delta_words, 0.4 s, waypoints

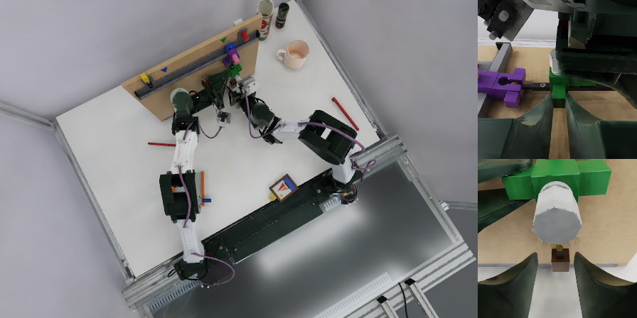R -16 861 383, -51 0 86, 86 5 51, 42. L -37 778 377, 88 0 48, 2 100 -5, 14. Camera 958, 1 99 12, 100 -1 0

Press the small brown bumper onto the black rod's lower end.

R down 20 away 8 tipnear 2 tipright 2 open 1 L right 0 tipaway 0 close 14
